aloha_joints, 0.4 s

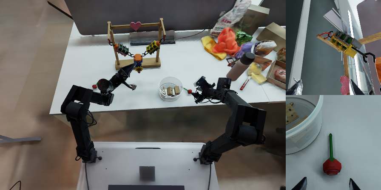R joints -17 91 50 -17 -37 -47, 373 -297 65, 54 47 -70, 67 -74 2, 47. L joints -17 112 48 91 35 105, 427 76 248, 55 -75 36, 58 4 -81, 54. Camera -95 13 865, 48 2 -87, 1 -100 -1
[-0.297, 1.960, 0.835, 1.597, 0.610, 1.841, 0.61, -0.292, 1.589, 0.869, -0.294, -0.654, -0.820, 0.54]

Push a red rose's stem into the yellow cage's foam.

[-0.391, 1.902, 0.795, 1.554, 0.381, 1.657, 0.62, -0.334, 1.678, 0.937, -0.379, -0.699, -0.941, 0.55]
